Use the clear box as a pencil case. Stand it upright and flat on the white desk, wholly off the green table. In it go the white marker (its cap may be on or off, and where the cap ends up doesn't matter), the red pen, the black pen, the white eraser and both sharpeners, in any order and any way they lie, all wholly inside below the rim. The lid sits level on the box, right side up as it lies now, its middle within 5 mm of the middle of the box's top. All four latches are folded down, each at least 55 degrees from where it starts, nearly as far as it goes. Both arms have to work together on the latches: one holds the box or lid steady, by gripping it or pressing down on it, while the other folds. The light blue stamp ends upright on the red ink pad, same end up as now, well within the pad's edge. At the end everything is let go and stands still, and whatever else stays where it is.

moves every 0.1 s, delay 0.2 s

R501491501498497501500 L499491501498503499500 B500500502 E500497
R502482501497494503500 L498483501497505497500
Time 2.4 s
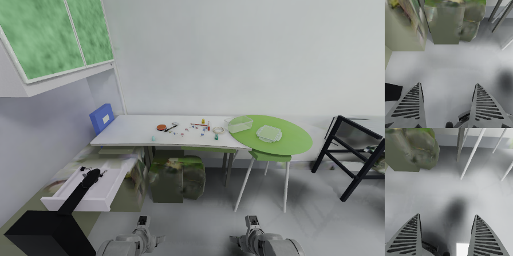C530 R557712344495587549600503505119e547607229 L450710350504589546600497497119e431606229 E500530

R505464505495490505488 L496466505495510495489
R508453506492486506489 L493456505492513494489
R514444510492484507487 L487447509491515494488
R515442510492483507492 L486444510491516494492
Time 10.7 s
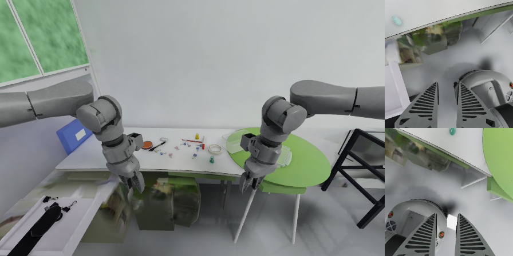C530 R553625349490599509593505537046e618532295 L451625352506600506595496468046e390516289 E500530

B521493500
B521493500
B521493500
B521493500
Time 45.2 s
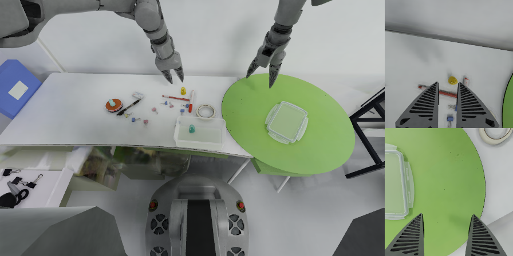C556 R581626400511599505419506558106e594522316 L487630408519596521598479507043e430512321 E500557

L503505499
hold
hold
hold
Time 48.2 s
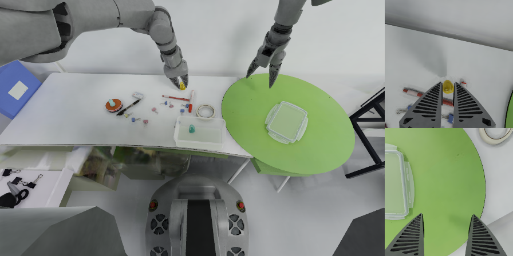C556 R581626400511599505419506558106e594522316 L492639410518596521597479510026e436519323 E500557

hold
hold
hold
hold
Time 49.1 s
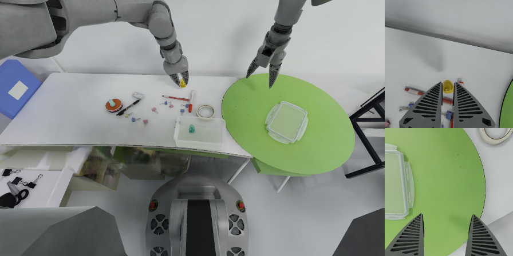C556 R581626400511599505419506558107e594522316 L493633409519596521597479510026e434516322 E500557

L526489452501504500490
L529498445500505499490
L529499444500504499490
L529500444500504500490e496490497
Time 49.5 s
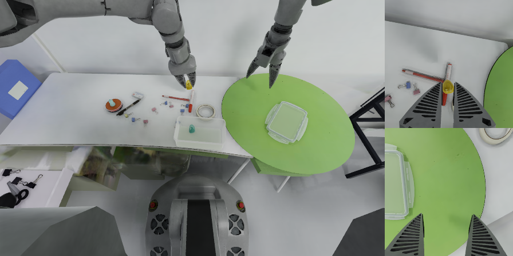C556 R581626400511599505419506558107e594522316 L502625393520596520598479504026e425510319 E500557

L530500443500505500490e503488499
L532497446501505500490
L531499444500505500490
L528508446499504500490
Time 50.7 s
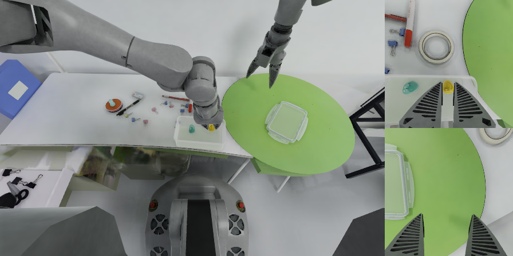C556 R581626400511599505419506558107e594522316 L526643347522596518597479492026e433515322 E500557

L501501502
hold
hold
hold
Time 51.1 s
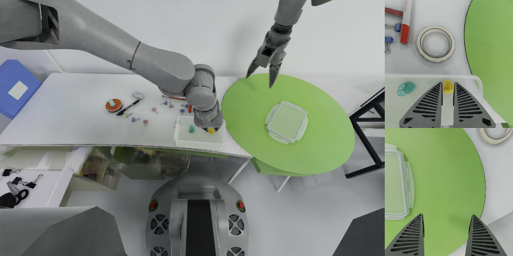C556 R581626400511599505419506558107e594522316 L527646348523596518597478492026e437514322 E500557

L500501500499500500514
L499501500500500500514
L500501499500500500510
hold
hold
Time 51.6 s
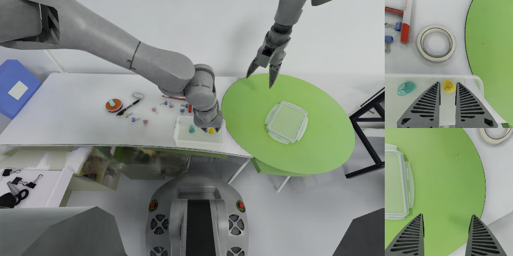C556 R581626400511599505419506558107e594522316 L526647347523596518597478493037e437514322 E500557

hold
L500491500
L500481500
L499464500
L499452500e491465492
L481458508500503502500e480463487
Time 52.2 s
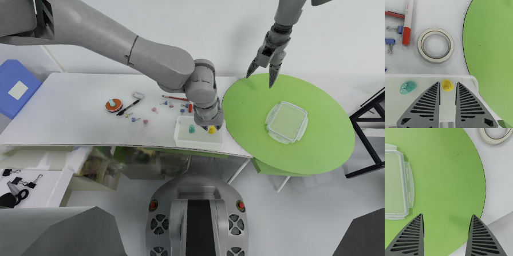C556 R581626400511599505419506558107e594522316 L527641347523596517597478493038e435510322 E500557

L463467515501507503500
L448482519500508503500
L443492522500510503500
L439497523500510503500
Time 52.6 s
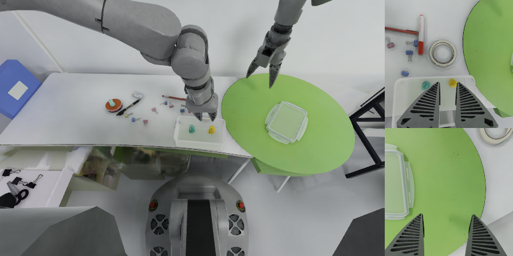C556 R581626400511599505419506558107e594522316 L517627350521596515597481486038e426499317 E500557

L440497522500509503500
L440497522499509503495
L440498522499510504495
L439498521499510504500
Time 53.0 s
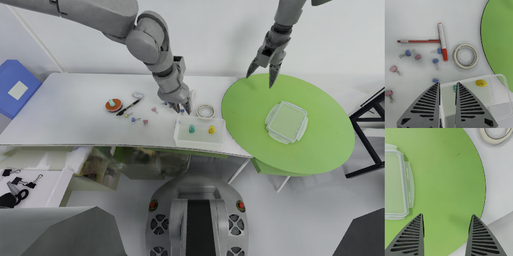C556 R581626400511599505419506558107e594522316 L494627357519597512595485472037e414495310 E500557

L439499519499510504500
L439499518499509504500
L439500517499509503500e484509491
L440499518499509503500e486510493
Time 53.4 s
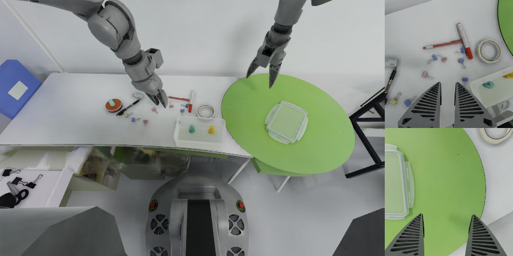C556 R581626400511599505419506558107e594522316 L470627365515598509590490457032e407494305 E500557

L439503514497509504500
L442503515498509503494
L444501516498509503494
L452513513499507502500
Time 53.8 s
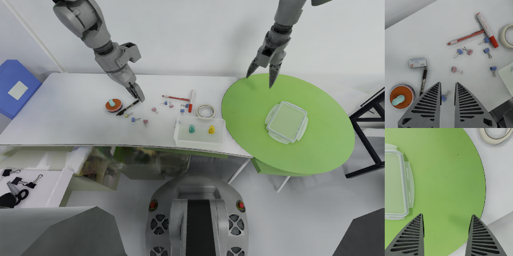C556 R581626400511599505419506558107e594522316 L445627373511599506582494443031e403497303 E500557

L463521515500506501500
L479525508500504501500
L493524503
L498515499
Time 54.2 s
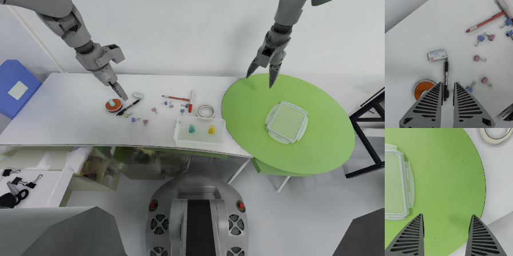C556 R581626400511599505419506558107e594522316 L426633378508600504576496435026e404499304 E500557

L498506499
L499501501
L499501501
hold
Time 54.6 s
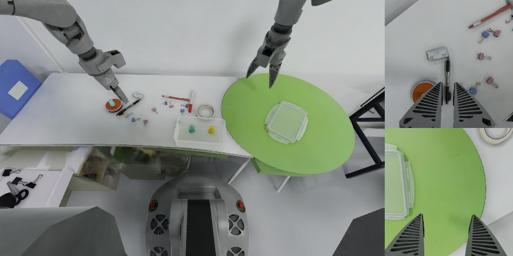C556 R581626400511599505419506558107e594522316 L426638378508600504576496435026e405503306 E500557

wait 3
L499508501
L500515502
L501523502
L502528502
L503522500
L503515498
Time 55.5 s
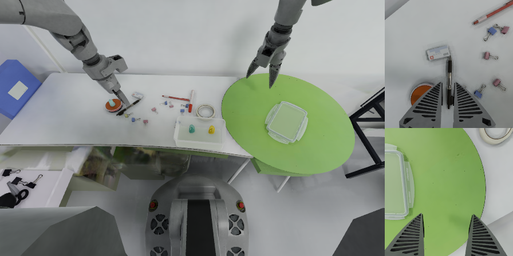C556 R581626400511599505419506558107e594522316 L425645380507600504576497435026e406506308 E500557

L503507499
L503504500
L503501501499499499481
L504500500499499499481
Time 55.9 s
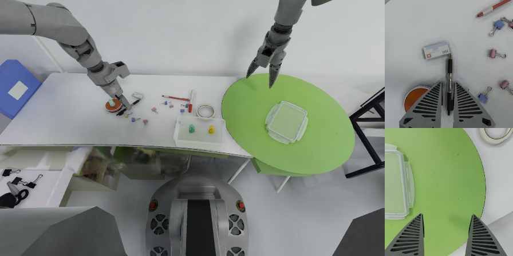C556 R581626400511599505419506558107e594522316 L425650379507600504575497434026e407510310 E500557

L505500499
L503500498
L503499499
L503499499
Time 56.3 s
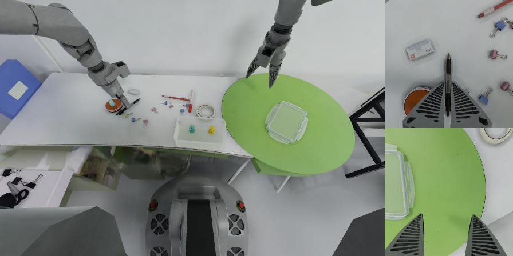C556 R581626400511599505419506558107e594522316 L425651380507600503576497435010e408510310 E500557

L502490499
L501481499
L500475500e491489491
L499475500e491489491
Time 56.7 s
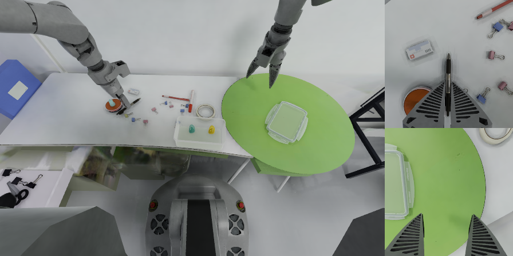C556 R581626400511599505419506558107e594522316 L426648379508600503576496435010e408509310 E500557

L498486499
L498494501
L498498501
L498499501
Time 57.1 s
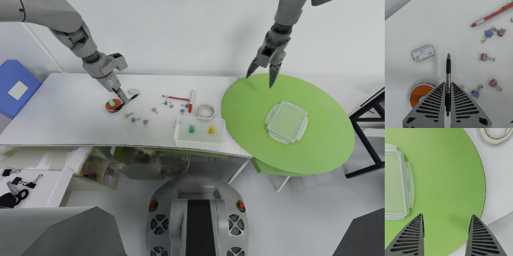C556 R581626400511599505419506558107e594522316 L426641379508600503576495435010e405506308 E500557

L498499501
L498499501
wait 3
L500490500
L500480500
L510466495501503500500
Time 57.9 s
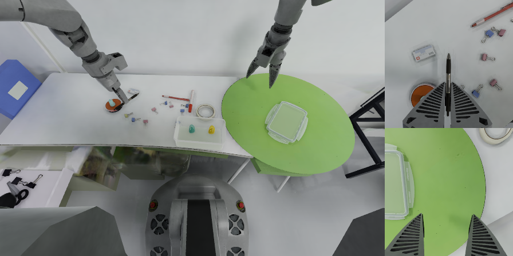C556 R581626400511599505419506558107e594522316 L426640380508600503576496435010e405505307 E500557

L519457491501506500500
L538470484500511500500
L553487477500516500500
L561497472500518500500
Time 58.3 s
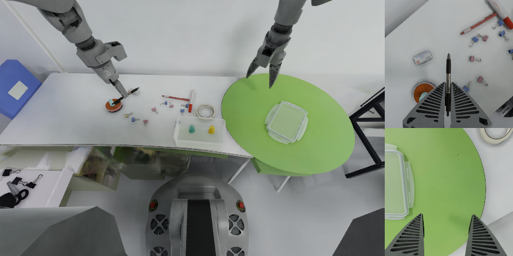C556 R581626400511599505419506558107e594522316 L432628376508600503572496430010e403498304 E500557

L562499471500518500500e504499503
L561499471500518500500e508500506
L558504468499518500500
L560503468499519500500
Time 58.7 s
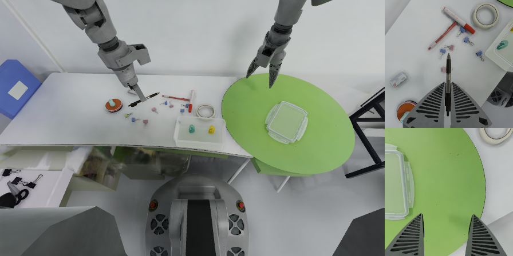C556 R581626400511599505419506558107e594522316 L455625364509600501552497415010e405495304 E500557

L562502469500519500500
L563502468500519500500
L562502468499519500500
L561502468499518500500
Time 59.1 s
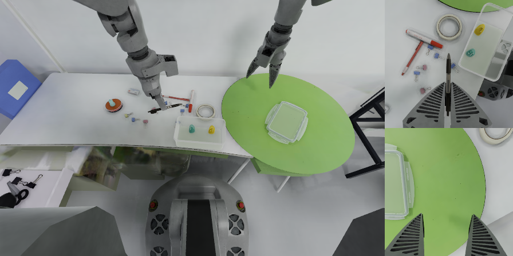C556 R581626400511599505419506558107e594522316 L478625351508600499528497404010e413493309 E500557

L562502468499518500500
L556510469499517500500
L552517471499515500500
L531531483499509500500
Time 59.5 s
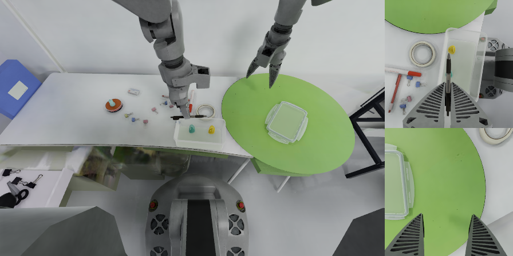C556 R581626400511599505419506558107e594522316 L501626339508600497503497400010e427493315 E500557

L512541493500504500500
L502543496
L503540496
L502530497
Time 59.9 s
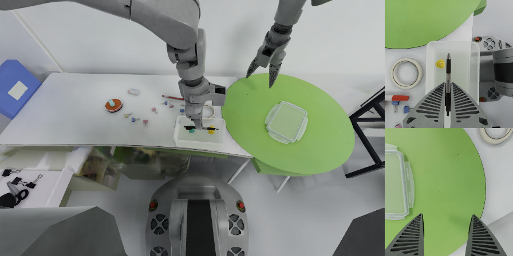C556 R581626400511599505419506558107e594522316 L511638334507600496493497400010e438500320 E500557

L502521496
L502511498
L501504498
hold
